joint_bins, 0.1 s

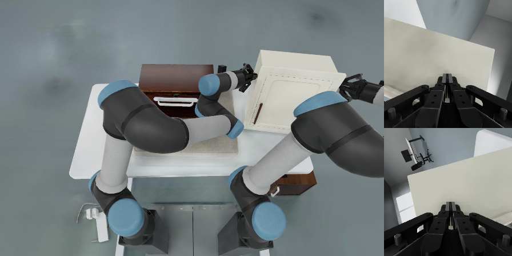R joints -246 -69 83 -67 -26 -18, 550 -597 322, 70 62 -36, -49 6 -87, 1. L joints -228 -64 102 -196 -95 -110, 590 -242 314, 55 -75 -36, 50 -6 87, 1. Camera -146 23 1050, 53 1 -85, 2 -100 1

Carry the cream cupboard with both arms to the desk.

128 128 128 127 128 128 1 128 128 129 127 128 128 0
